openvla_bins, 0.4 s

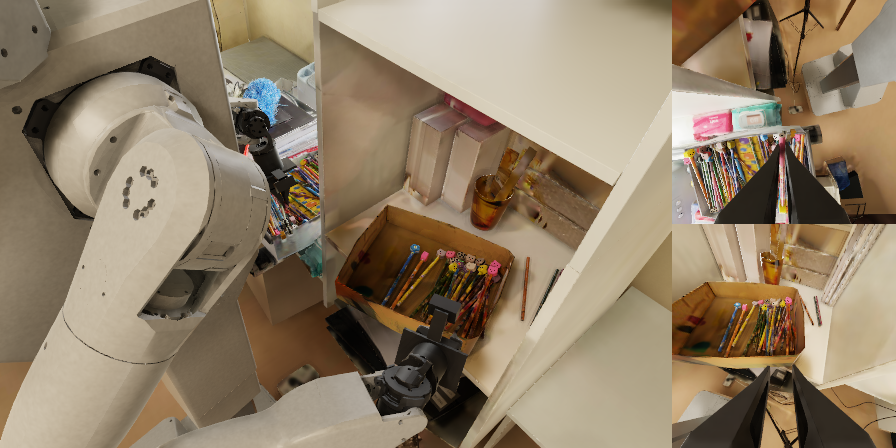R 185 192 791, 47 -19 86, 86 31 -40, 26. L -123 -51 1105, 26 80 54, -87 44 -23, 6. Camera 1053, 0 -68 -73

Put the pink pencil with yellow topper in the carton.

128 128 128 128 128 128 78 126 146 96 118 151 136 0
